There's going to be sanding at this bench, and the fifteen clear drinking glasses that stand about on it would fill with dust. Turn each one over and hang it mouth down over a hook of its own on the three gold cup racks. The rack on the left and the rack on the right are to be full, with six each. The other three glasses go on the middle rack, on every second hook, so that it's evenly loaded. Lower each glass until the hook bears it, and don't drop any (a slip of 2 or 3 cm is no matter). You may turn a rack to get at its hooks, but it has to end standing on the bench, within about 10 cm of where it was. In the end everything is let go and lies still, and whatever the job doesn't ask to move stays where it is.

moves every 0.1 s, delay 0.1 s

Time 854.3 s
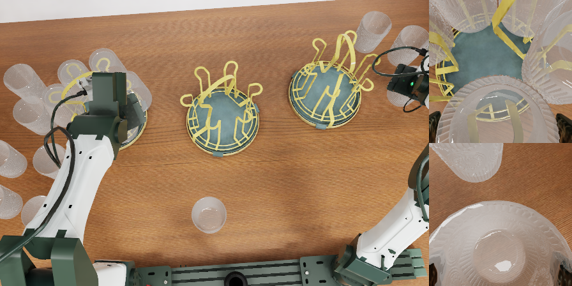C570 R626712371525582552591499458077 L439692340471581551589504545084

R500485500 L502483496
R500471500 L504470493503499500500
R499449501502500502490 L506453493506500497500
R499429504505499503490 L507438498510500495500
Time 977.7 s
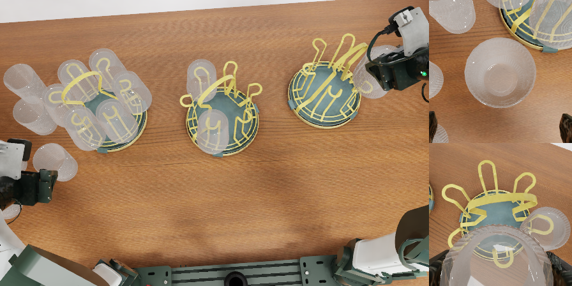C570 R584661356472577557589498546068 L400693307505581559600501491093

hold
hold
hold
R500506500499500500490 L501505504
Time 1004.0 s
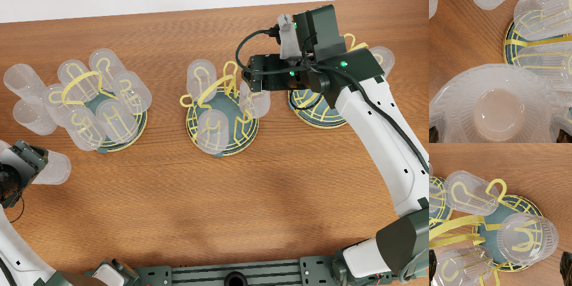C570 R523665353452576543588541525092 L410677308505583556565455561077

R495474491499500518500 L543463519516507486490
R496478488497500519500 L544463519516507485490
R496481488497500519500 L546463518516507484490
R497482488497500518500 L545464517515507484490
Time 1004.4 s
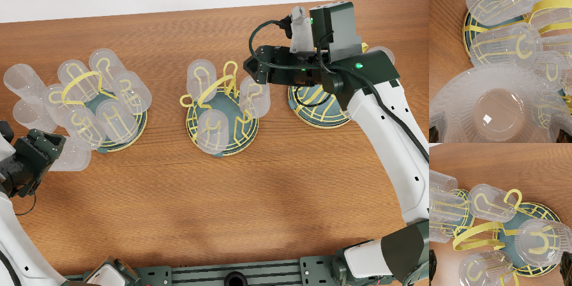C570 R523660353443569545582553523092 L420673313518577562562443554077

R498481486497500518500 L546464516515507483490
R498481485497499519500 L547464516515507483490
R498482485497499518500 L546466514515507483490
R498483484496499518500 L548469511513507481490
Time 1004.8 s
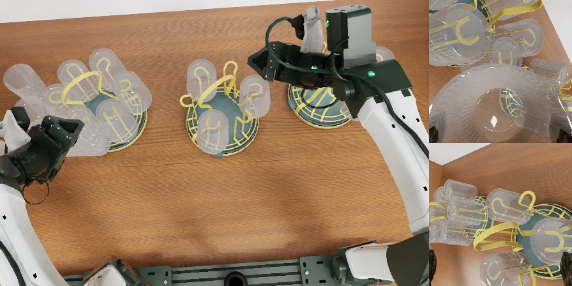C570 R524656351434560546573566519092 L432666319531567568557430543077

R498484484496499518500 L550473509511508479490
R499484484496499517500 L549475508510508479490
R499484483496499517500 L550474507510508478490
R499484482496499518500 L550473506509508478490
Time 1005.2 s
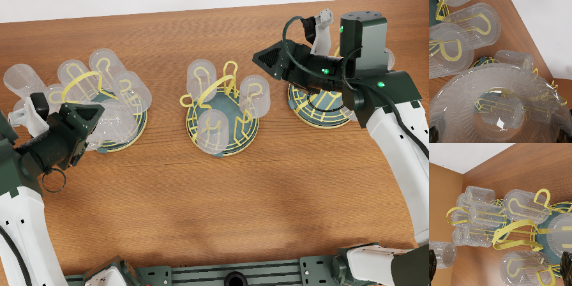C570 R525652349427550546562577515092 L444661325544554572549419531077

R500485482496499517500 L550473504507508478490
R500486481495499517500 L550475503506508478490
R500487481496499517500 L549476502505508478490
R501488480495499517500 L549477501503509478490
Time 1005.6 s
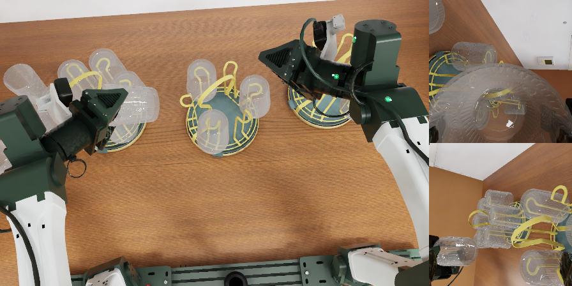C570 R526648347421539548549586512092 L458655331556537574538409517077

R500491483495498513500 L535483497500507483490
R500491483495498512500 L534484497500506484490
R499490484496499513500 L536483501503506485490
R500489482496499514500 L542481504503507484490
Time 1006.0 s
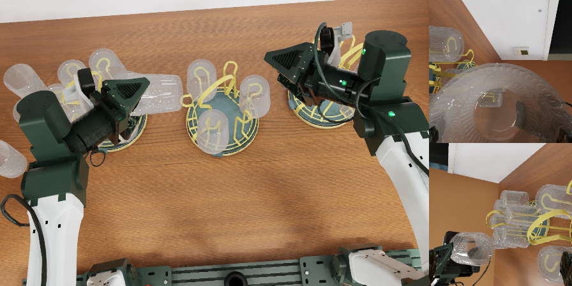C570 R526645344417528548536593509092 L472649334567521571523403507077

R500491484496499512500 L530489503499504487490
R496493486495499512500 L527494507497503488490
R493493489495499513500 L529494511499502489490
R490493489494499514500 L536490513501503488490
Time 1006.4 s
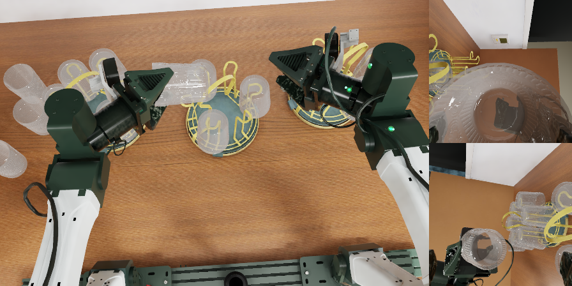C570 R526642342415517551525597508092 L484645337574509566511401501077

R491496490494499511500 L525494509499501491490
R487499493493499511500 L524497512498499493490
R485499497495499512500 L526495516500498494490
R484501500494500513500 L531492518501499494490
